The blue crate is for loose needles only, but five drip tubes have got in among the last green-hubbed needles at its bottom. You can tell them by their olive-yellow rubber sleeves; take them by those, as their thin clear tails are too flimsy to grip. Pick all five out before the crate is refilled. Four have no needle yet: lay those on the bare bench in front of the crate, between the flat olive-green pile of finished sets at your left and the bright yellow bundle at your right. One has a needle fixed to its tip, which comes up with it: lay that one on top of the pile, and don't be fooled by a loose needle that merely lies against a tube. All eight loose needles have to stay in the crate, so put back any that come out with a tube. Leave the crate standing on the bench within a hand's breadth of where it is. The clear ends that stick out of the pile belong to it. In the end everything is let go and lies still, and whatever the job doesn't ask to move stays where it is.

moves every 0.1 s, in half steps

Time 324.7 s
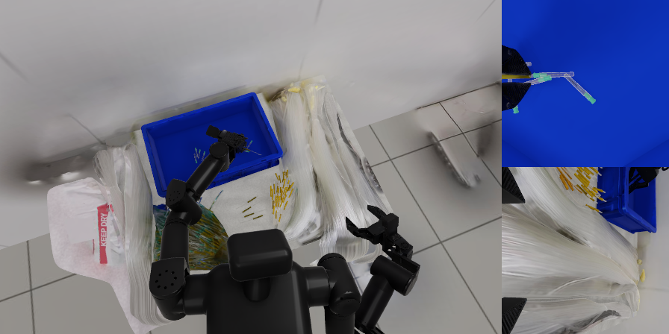C567 R605788324461555574589502545103e580769210 L491819409521593532542462582009e444743311

L496510496498498502491
L496508496498498502491
L496508496
L496508496
L496508496
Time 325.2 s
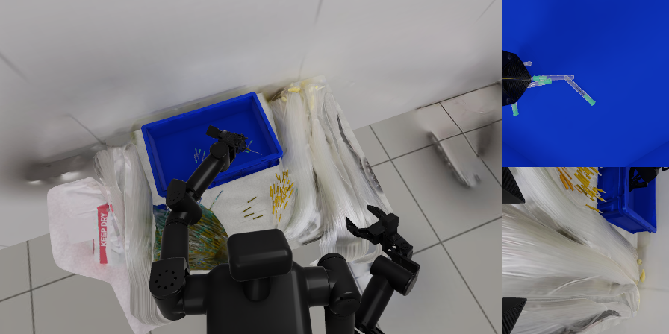C567 R605788324461555574589502545103e580769210 L491819409520593532542463583000e444743311

L496508496
L496496496
L496484496
L500472500
L502466504
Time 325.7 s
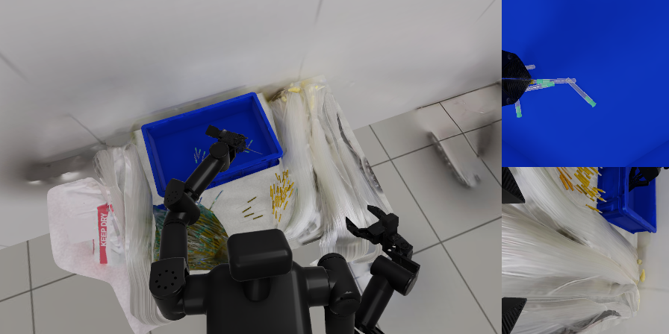C567 R605788324461555574589502545103e580769210 L490816408519593530542464583000e442742311

L501464506
L499464506
L500462504
L500464504e483482506
L501476506e487484507
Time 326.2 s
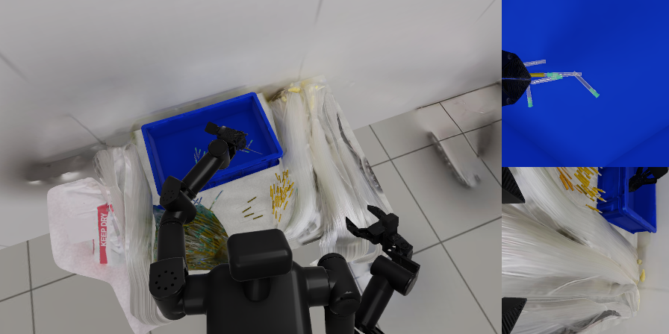C567 R605788324461555574589502545103e580769210 L491810408520593530542464584000e439741312

L497488508
L500494504
L500498504
L500496504
L500496502
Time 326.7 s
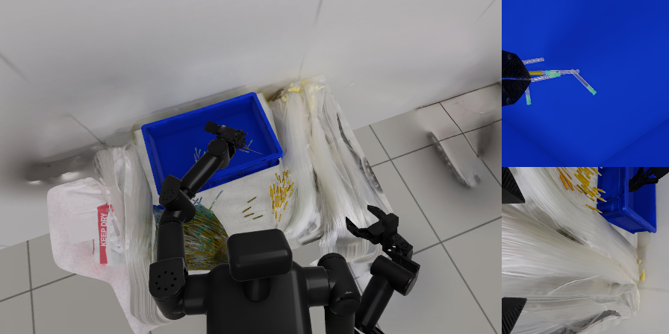C567 R605788324461555574589502545103e580769210 L490809408520593531542464583000e439740312

L502496502
hold
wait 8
L508506497500500500527
L515510494498498500527
L517514490498496500522
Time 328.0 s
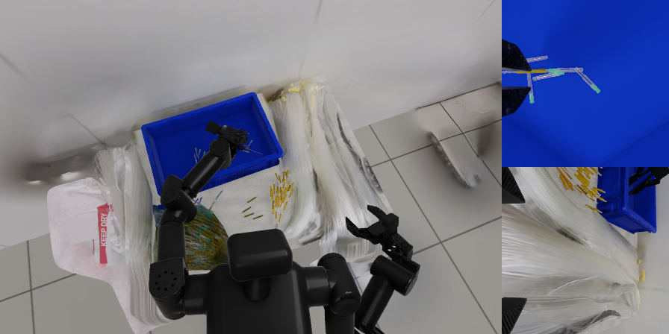C567 R605788324461555574589502545103e580769210 L492809408520593531541464584022e440740312

L513514491498496500508
L513514491
L513512493
L509512493498498500500
L507510495e506492505
